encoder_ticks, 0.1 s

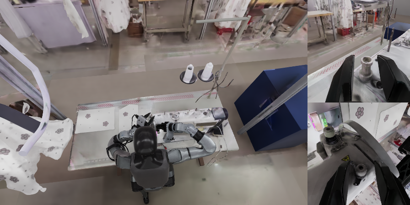R joints -24 -93 -14 -39 3 -32 50, 202 -70 212, 34 64 -69, -3 74 67, 31. L joints -54 38 -18 -50 -86 49 44, 270 -27 247, 71 -71 -4, -71 -71 0, 29. Camera -191 -16 1169, 52 -3 -85, -7 -100 -1
1776,989,1891,1599,2078,1681,2615,31,1431,2479,1846,1478,1064,2610,2545,29

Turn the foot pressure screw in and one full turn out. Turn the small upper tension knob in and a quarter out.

1829,1068,1850,1595,2048,1670,2623,7,1442,2498,1867,1494,1077,2609,2465,11
